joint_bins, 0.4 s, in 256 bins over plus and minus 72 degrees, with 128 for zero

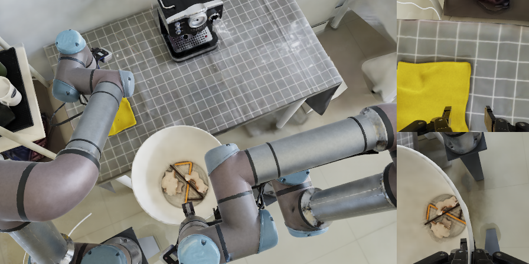R joints 169 -113 116 -93 -103 2, -7 28 1013, 23 -5 -97, -95 20 -24, 5. L joints 59 -66 100 -120 -92 60, 561 108 805, -7 1 -100, 100 -1 -7, 48. Camera -28 20 1983, 23 -12 -96, -47 -88 0

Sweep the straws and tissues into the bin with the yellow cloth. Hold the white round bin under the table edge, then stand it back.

89 125 130 130 128 129 0 128 127 126 132 128 128 141
